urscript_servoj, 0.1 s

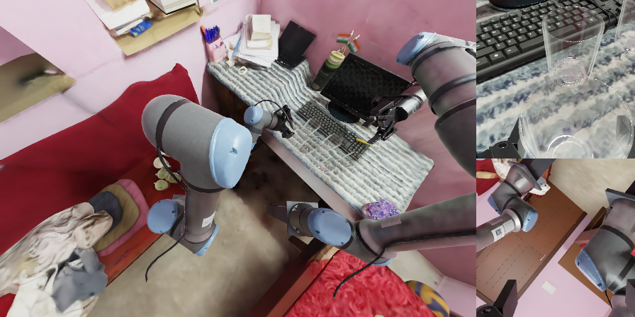R joints -111 -114 -81 -144 116 327, 334 -453 285, -63 71 -32, -42 -65 -63, 87. L joints -115 -126 -112 8 53 35, 477 -246 82, 20 -76 -62, -97 -26 0, 73. Camera 69 13 754, 30 4 -95, 6 -100 -2
servoj([-1.9395, -1.9928, -1.4082, -2.5185, 2.0282, 5.7009]) # right
rq_move(0) # right
servoj([-2.0143, -2.2061, -1.9623, 0.1474, 0.9281, 0.6135]) # left
rq_move(44) # left

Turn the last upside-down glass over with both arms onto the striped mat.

servoj([-2.0130, -2.2210, -1.9637, 0.1618, 0.9273, 0.6140]) # left
rq_move(160) # left
